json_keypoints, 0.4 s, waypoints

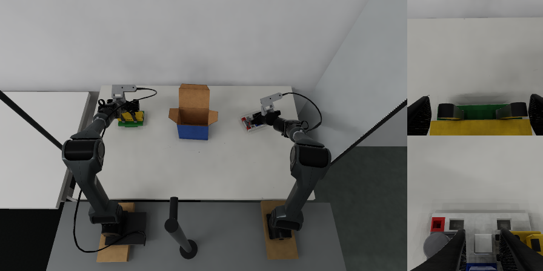R 476 -266 57, 62 27 -74, 40 -92 0, 32. L 491 337 104, 68 2 -73, 3 -100 0, 89. Camera -160 -27 1014, 48 1 -88, 3 -100 0
{"right": {"points": [401.5, -298.2, 145.8, 465.5, -242.1, 57.3, 486.4, -290.0, 57.4]}, "left": {"points": [409.4, 335.3, 191.7, 492.4, 283.0, 103.7, 489.3, 392.0, 103.6]}}

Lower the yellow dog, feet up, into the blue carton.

{"right": {"points": [401.6, -298.0, 146.1, 465.5, -241.6, 57.7, 486.3, -289.3, 57.6]}, "left": {"points": [409.2, 335.1, 193.0, 492.5, 282.6, 105.2, 489.6, 392.3, 105.3]}}
